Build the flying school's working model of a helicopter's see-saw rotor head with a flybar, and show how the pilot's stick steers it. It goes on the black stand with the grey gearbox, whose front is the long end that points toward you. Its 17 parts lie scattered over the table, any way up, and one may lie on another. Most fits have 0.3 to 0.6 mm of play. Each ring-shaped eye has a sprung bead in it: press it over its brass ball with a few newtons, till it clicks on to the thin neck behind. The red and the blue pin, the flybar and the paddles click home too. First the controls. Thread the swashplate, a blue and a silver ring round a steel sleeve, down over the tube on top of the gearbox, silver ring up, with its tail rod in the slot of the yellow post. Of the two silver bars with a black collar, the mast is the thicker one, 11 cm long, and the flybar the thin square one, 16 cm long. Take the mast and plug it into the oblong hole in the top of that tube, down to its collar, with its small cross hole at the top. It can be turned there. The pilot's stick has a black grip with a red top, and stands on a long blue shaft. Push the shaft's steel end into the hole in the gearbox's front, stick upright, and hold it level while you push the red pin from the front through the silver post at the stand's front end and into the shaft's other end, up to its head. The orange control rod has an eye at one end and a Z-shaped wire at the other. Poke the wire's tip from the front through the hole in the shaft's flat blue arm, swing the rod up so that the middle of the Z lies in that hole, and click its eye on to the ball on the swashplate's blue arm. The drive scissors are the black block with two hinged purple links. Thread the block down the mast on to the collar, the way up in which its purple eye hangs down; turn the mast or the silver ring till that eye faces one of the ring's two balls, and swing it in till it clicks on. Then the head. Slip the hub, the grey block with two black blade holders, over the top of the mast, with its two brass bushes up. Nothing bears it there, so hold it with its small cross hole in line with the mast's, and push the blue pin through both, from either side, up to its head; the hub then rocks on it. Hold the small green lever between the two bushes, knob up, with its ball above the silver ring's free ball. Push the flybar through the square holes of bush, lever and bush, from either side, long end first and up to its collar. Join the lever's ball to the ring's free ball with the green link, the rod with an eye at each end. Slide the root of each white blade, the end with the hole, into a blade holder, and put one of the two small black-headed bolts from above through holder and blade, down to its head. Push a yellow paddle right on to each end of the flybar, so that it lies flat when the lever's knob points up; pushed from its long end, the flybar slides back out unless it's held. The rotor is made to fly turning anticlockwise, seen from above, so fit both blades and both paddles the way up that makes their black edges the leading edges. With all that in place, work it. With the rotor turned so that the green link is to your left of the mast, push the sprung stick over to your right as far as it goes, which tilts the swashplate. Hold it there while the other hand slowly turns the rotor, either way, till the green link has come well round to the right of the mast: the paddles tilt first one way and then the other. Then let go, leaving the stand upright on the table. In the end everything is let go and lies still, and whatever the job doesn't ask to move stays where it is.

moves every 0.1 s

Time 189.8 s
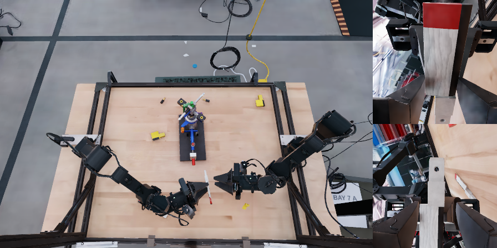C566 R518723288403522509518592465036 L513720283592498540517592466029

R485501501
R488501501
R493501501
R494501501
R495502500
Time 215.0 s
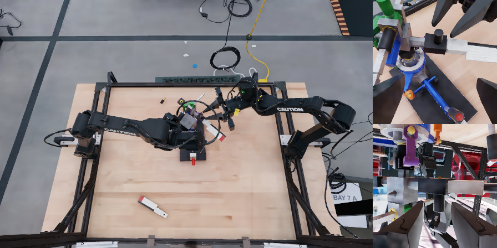C566 R511705350406522473529507404027 L497702334541573555577505436066

R518494504502499499508 L462515472498513506486
R512493503502499499508 L461516473498512506491
R504488500504498499511 L465516479498510505490
R500484499505497498507 L470515482499509504494
R498477496507496497510 L480514483499509504500
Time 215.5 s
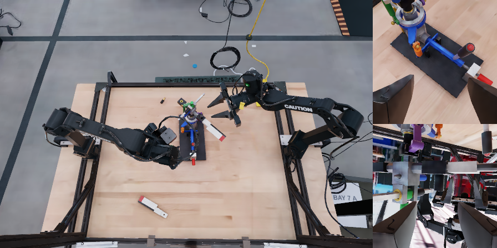C566 R515700351408526471532512406041 L479709322544578544563509422051

R498474494508495497507 L487513482499510505500
R499476492510495498506 L491517474498514507500
R500480493510495498500 L494520468497518508500
R498486494513494501500 L493523459497522509500
R497490495516493503500 L490526455497524510500
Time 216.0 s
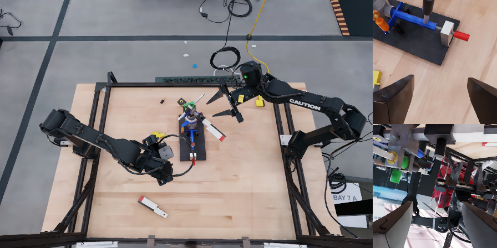C566 R514690348411533468542528414048 L475718307544586528536512407050

R495493494521491505500 L486527452497527510500
R493494494525490506500 L484527453497527510500
R493496494527489507500 L480527454497527510500
R493496494527489507500 L477526454497528510500
R493495493527488507500 L473525456497528510500
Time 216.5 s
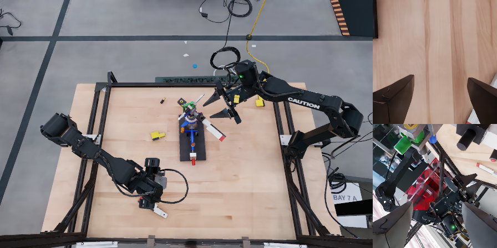C566 R511688345414538466550565443048 L465731284535594504487509401050

R493495492528487507500 L472524458497527509500
R493495492527487507500 L473521464497524508500
R493496493527488508500 L474517468497522507500
R494496492527487508500 L482512480498515504500
R494496491527486508500 L489507488498509502500
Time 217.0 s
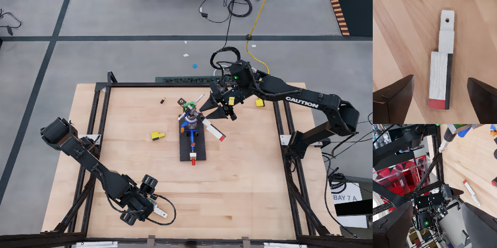C566 R508686341416542465547588492048 L453740269523597489453501412050

R494496491527486508500 L495503496499503501500
R494496492527486508500 L498501498
R495496492526486508500
R496495491526486508500
R495496491526485508500
